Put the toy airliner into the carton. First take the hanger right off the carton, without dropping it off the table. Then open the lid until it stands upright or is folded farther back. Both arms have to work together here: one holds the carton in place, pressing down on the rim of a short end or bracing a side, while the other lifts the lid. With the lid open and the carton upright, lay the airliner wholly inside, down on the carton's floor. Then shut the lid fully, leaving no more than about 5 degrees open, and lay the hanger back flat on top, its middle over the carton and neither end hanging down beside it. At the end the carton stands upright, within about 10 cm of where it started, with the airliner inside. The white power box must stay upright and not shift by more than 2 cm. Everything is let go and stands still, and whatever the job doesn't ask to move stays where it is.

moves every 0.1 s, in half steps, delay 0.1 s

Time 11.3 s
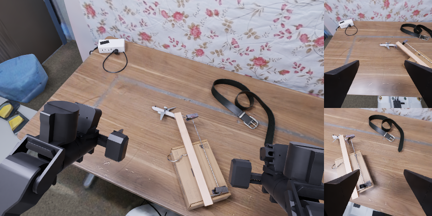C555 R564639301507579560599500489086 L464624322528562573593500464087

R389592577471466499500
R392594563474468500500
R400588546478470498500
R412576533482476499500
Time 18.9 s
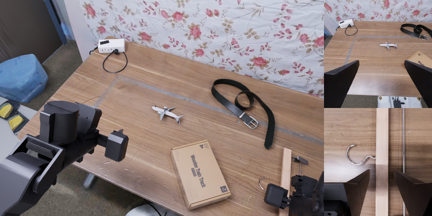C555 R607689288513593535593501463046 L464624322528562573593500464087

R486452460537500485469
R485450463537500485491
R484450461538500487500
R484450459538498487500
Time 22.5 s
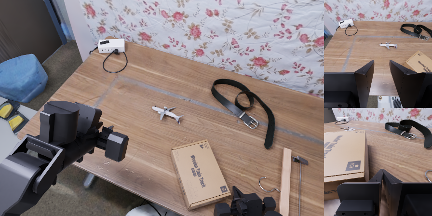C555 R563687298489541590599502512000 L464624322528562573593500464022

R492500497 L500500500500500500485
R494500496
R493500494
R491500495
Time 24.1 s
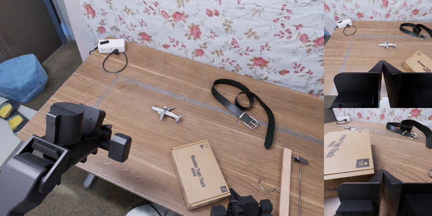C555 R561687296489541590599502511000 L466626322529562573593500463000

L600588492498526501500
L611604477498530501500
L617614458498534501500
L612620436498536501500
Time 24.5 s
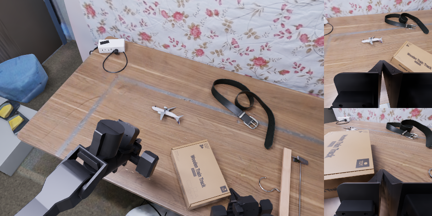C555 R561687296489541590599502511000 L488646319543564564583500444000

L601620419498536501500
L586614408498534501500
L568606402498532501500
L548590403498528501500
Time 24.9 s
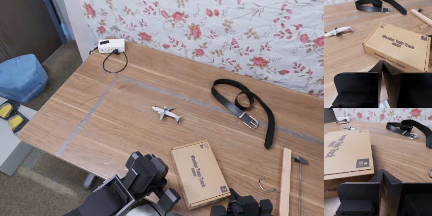C555 R561687296489541590599502511000 L507670302557565550566500425000

L531570416500524500500
L518552437501518502500
L509530462500510500500
L504512483
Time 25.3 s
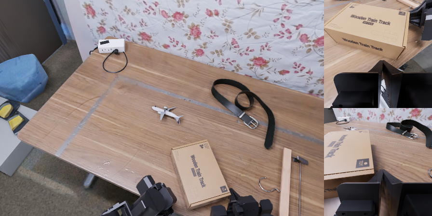C555 R561687296489541590599502511000 L512683286563566541554500416000

L501502497
hold
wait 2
L512502502
L524504506
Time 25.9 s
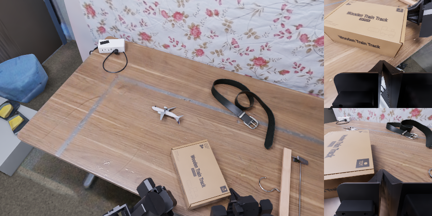C555 R561687296489541590599502511000 L512685285563566540554500416000

L531504507
L529504508
L529504508
L522502506
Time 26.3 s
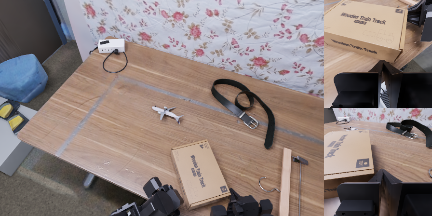C555 R561687296489541590599502511000 L518686287563566540554500416000

L522498502
L526496496
L528492495
L518492497
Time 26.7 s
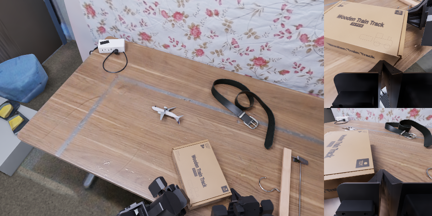C555 R562687296490541591599501510000 L521686287563566541555501416000

R493500499 L512490497
R491500499 L507482497
R491502499 L509474496
R491502499 L507464497
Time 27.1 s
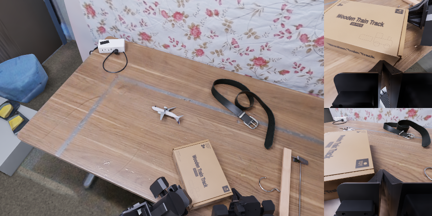C555 R562686296492541591600501508000 L522686287561568541555501417000

R493502499 L508454499
R491502499 L510446498
R491502499 L511442500
R491502499 L517434504501504497500
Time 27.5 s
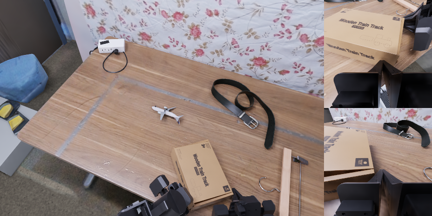C555 R563687296492541591600501508000 L522679286561568541555501417000

R491500499 L522430506499506498500
R491500499 L528428506499506498500
R488500498 L535432506500508500500
R487500499 L540436508500508500500
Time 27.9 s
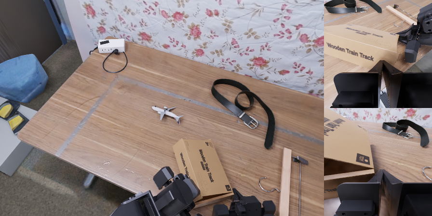C555 R563687296493542591600501507000 L526665289562568540554501416000

R487500499 L540442508498508501500
R489500500 L548448511496506501500
R489500500 L557450514497508503500
R489500500 L546468512499506503500
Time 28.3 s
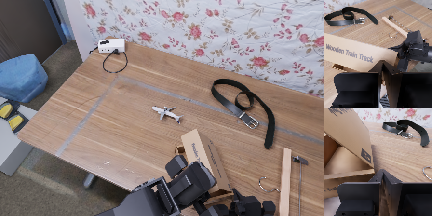C555 R563687296493542591600501507000 L535652291564567537550500413000

R489502500 L532486509
R489500500 L526496505497504503500
R491502499 L526498505497504503500
R491500499 L524498506
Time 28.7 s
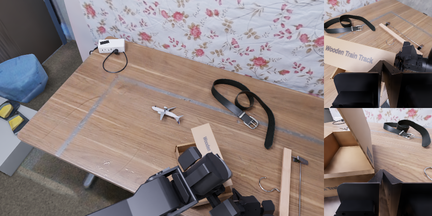C555 R562687296492541591600501508000 L542646293565567535548500412000

R493502499 L517502504
R493500499 L519506505498502505500
R493500499 L524506506498502505500
R494502500 L526506507498504505500
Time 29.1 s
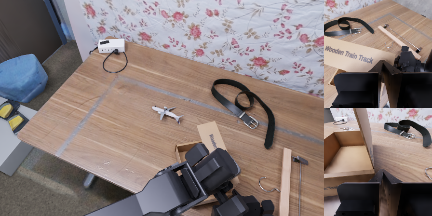C555 R562686296491541591600501509000 L547644294566567534546500411000

R494502500 L527506509
R496500500 L527506509
R496500500 L519508505
R494500500 L517512506498502505500
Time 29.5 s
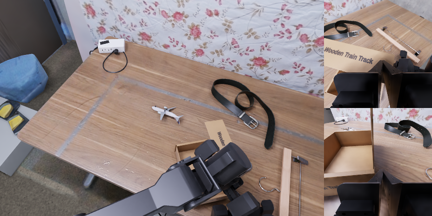C555 R562686296491541591600502509000 L552643296566568533545500411000

R493500499 L523514508498502505500
R496500500 L527514509
L528514506498502505500
L527514509498502505500
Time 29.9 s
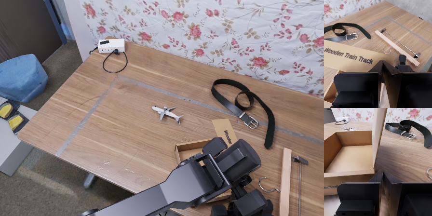C555 R561686296490541591599502510000 L557642297566568532544500410000

L518516508
L518518508
L523520508
L525522509
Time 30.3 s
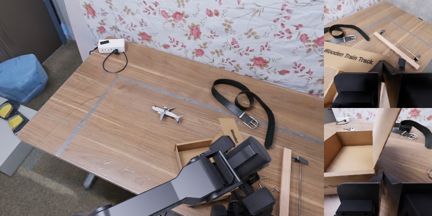C555 R561686296490541591599502511000 L563643298566568531542499409000

L525522509498502505500
L525524509
L518522508
L509486507500498500500
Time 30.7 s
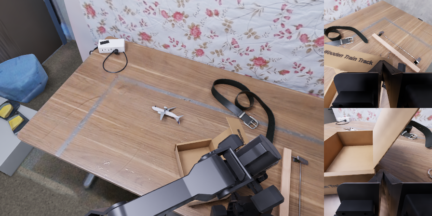C555 R561686296489541591599502511000 L569644299567568529541499409000

L502450506501498497500
L472434500499494496514
L442422495493488494512
L446450494493488494523
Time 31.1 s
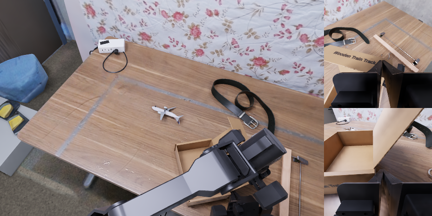C555 R561686296489541590599502511000 L566636300565569530544498410009

L461480500495492498508
L471496503496494500507
L471496503497492497500
L468492502497492497500
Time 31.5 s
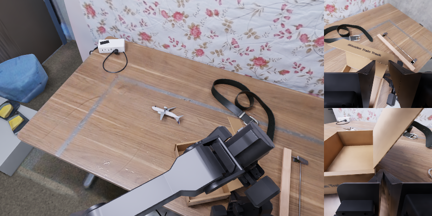C555 R561686296489541590599502511000 L558632300564570532549494413024

L468494502497494497500
L470492501497494499500
L477494503497494499500
L480496504497494499509
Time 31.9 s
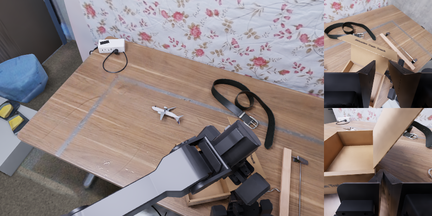C555 R561686296489541590599502511000 L552631300564569534554492416023

L479498506499494498509
L481500507499494498500
L483498507499496496500
L485498506497496499500
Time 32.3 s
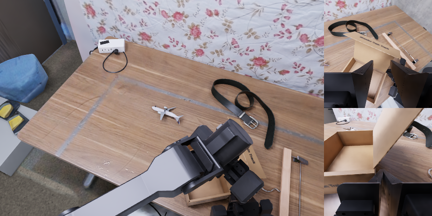C555 R561686296489541590599502511000 L548631302563569535557490418032

L485498506497496499500
L489498504499496498500
L489498504499496498500
L489498504
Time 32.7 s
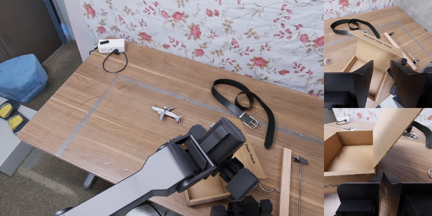C555 R561686296489541590599502511000 L545631303563569536559489420032

L491498504499496498500
L491500504
L491498504
L491498504500498500500
